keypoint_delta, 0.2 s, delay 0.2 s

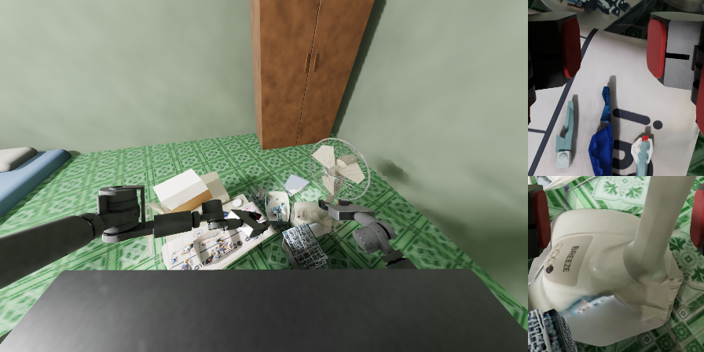R 421 799 559, 2 68 73, 100 -2 -2, 106. L -16 888 486, 39 79 48, 74 4 -67, 58. Base. Camera 952, -1 70 71, 100 1 0

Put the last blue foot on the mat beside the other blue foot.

R500500500 L499482501535501470463497533 B500500500
